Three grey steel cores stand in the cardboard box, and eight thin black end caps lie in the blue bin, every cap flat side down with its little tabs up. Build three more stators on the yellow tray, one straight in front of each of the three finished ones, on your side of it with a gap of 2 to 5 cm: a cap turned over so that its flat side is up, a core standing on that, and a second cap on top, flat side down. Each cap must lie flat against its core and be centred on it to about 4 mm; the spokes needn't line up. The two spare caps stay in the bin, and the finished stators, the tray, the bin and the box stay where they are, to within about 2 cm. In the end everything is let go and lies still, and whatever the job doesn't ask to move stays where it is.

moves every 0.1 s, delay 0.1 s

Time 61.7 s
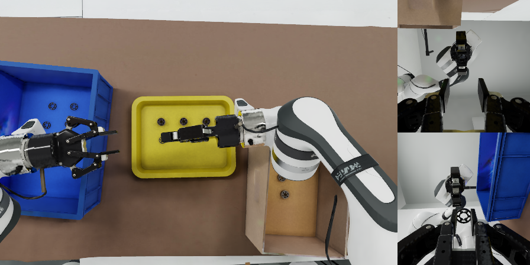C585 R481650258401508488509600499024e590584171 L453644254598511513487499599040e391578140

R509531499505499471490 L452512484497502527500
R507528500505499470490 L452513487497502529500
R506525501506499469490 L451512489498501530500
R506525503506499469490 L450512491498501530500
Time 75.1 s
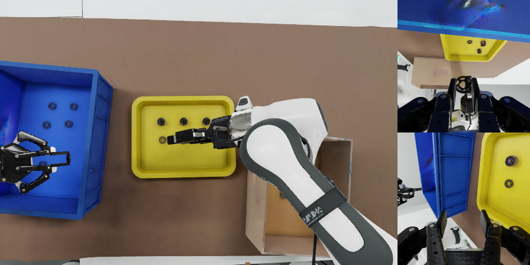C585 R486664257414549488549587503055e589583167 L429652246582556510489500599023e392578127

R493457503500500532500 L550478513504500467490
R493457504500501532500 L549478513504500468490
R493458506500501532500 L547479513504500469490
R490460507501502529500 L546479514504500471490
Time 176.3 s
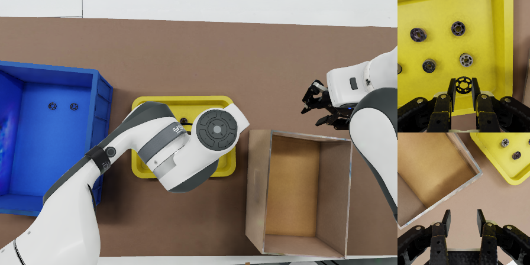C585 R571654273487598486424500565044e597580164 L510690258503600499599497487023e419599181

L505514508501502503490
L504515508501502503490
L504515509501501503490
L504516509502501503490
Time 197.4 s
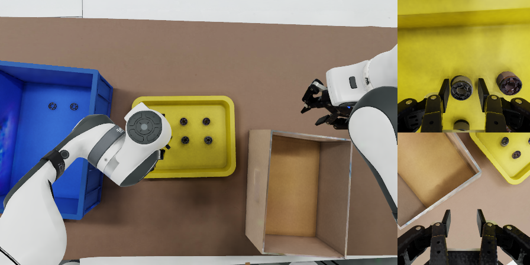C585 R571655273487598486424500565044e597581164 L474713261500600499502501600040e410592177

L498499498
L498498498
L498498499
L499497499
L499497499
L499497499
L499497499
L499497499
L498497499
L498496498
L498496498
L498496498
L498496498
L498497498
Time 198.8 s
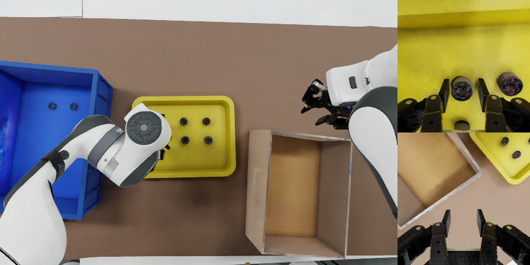C585 R571655273487598486424500565044e597581164 L474713261500600500502500600040e410592177

L498497498
L498498498
L498499498
L498499498
L498499498
L499499499
L499499499
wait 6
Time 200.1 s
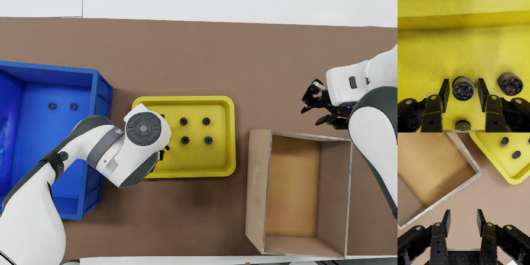C585 R571655273487598486424500565044e597581164 L474713260500600500502500600040e410592176

hold
hold
hold
hold
L500501500
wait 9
L501501501
L502502501
L502502501
L502502501
L502502501
L502502501
L502502501
L502502501
L502502501
L502502501
L502501501
L502501502
L502500502
L502499502
L502499502
L502499502
L502498502
L501498502
L501498502
L501498502
L501498502
L501498502
L501498502
L501498501
hold
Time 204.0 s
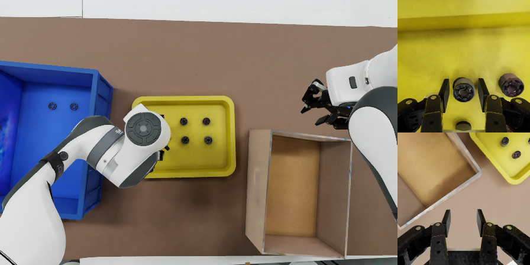C585 R571655273487598486424500565044e597581164 L474713260500600500502500600040e410592176

hold
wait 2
L500500500500500500460
L500500500500500500460
L500500500500500500462
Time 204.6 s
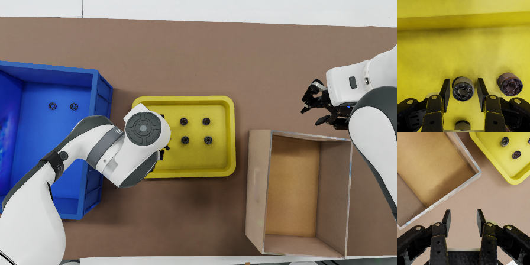C585 R571655273487598486424500565044e597581164 L474713261500600500502500600026e410592176

L500500499500500500474
L500500499500500500474
L500500499500500500474
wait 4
L500500500500500500514
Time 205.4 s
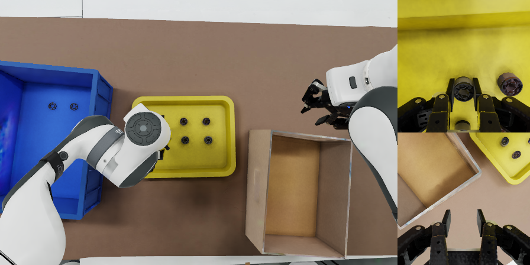C585 R571655273487598486424500565044e597581164 L474713261500600500502500600026e410592176

L500500499500500500514
L500500499500500500514
L500500499500500500507
hold
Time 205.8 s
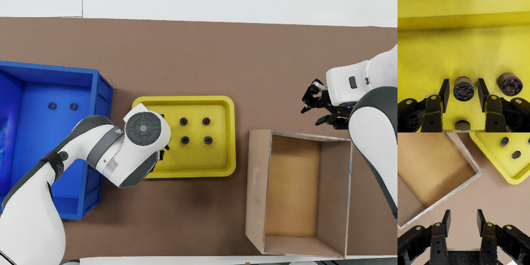C585 R571655273487598486424500565044e597581164 L474713261500600500502500600040e410592176

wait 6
L500490500
L500480500
L494458499
L488439498500499500500
L479424495499496500500
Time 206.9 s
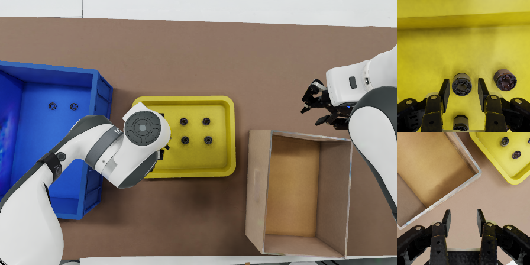C585 R571655273487598486424500565044e597581164 L474707261500600500500500600040e409590173

L470417494499495500500
L463417494499492500500
L461420494499489500500
L459424494499490500500
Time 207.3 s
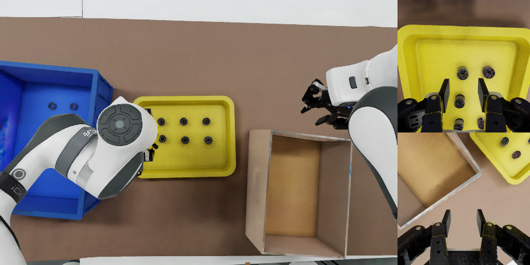C585 R571655273487598486424500565044e597581164 L467686261500600501493499600040e405584163

L459427493499491499500
L460438493499493499500
L461449493499496499500
L468466494
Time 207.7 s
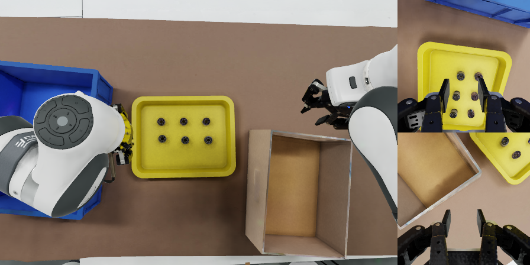C585 R571655273487598486424500565044e597581164 L456665259499600502483498599040e402580153

L475479495
L482488496498502499500
L486493496497502499500
L487494495498502499500
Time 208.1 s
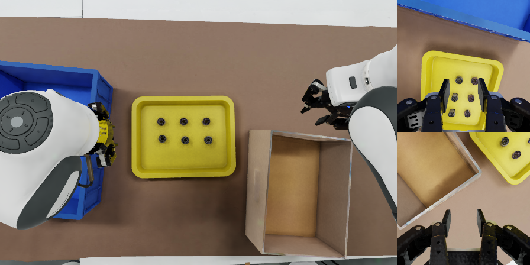C585 R571655273487598486424500565044e597581164 L448658259499600502481498598040e400579148

L487493495498502499500
L487491495498502499500
L486491494498502499500
L486491494498502499500
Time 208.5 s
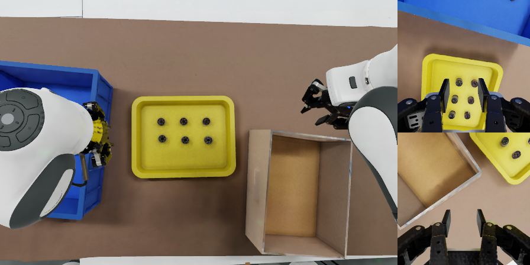C585 R571655273487598486424500565044e597581164 L446657259499600501481498598040e399579148

L487491494499502498500
L489492494499502498500
L491494494499502499500
L493496494498502499500
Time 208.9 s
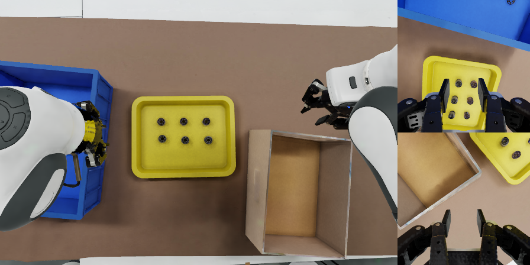C585 R571655273487598486424500565044e597581164 L444655259499600502481498598040e399579147

L494498494498503499500
L494498494498503499500
L495498495498502499500
L495498495
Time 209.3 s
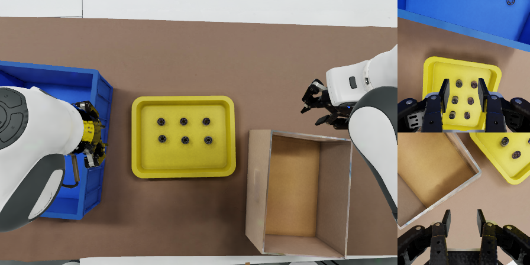C585 R571655273487598486424500565044e597581164 L444655259499600501481499598040e399579147

L495498495
L495498495
L495498495
L495497496
L496497497
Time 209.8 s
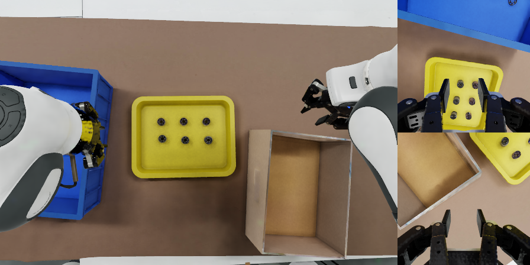C585 R571655273487598486424500565044e597581164 L443655258500600500482500598040e399579147

L498498498
L500499498
hold
hold
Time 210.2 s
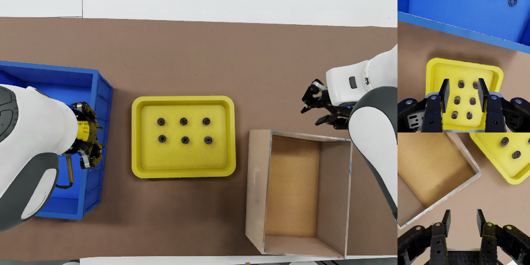C585 R571655273487598486424500565044e597581164 L443655258500600500483500598040e399579146

hold
hold
hold
hold
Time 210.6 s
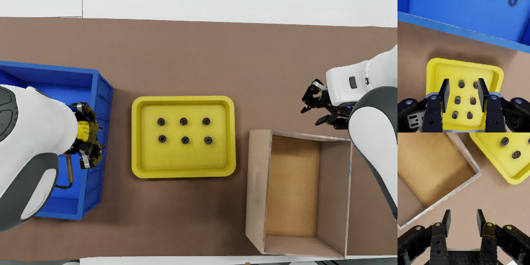C585 R571655273487598486424500565044e597581164 L443654257500600500483500599040e399579146

hold
hold
hold
hold
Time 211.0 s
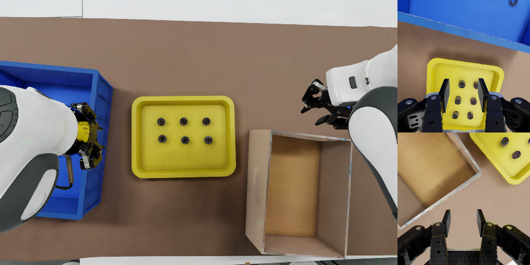C585 R571655273487598486424500565044e597581164 L443655257500600499483500599040e399579146

hold
hold
hold
hold
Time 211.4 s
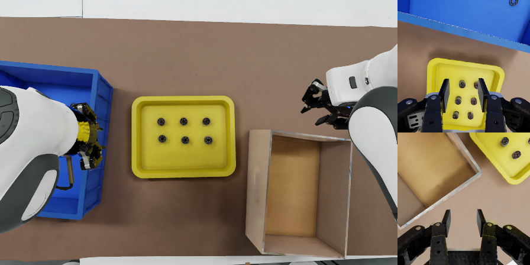C585 R571655273487598486424500565044e597581164 L443655257500600499483500599040e399579146

done
